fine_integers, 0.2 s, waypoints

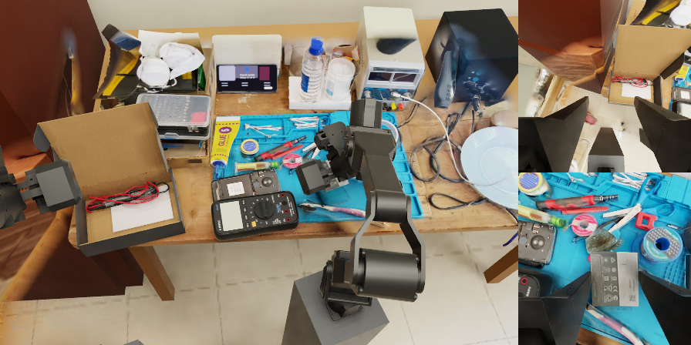R 248 -319 61, 44 2 -90, 4 -100 0, 51. L 233 224 313, 61 1 -79, 1 -100 0, 55. Camera -179 10 859, 51 -19 -84, -36 -93 0
24806,-31860,6059,-30469,-532,-7114,5137,23299,22369,31282,-29694,-175,-10187,5466

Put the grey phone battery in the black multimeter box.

24954,-31703,6190,-30472,-480,-7149,1059,23299,22379,31307,-29687,-182,-10206,5579
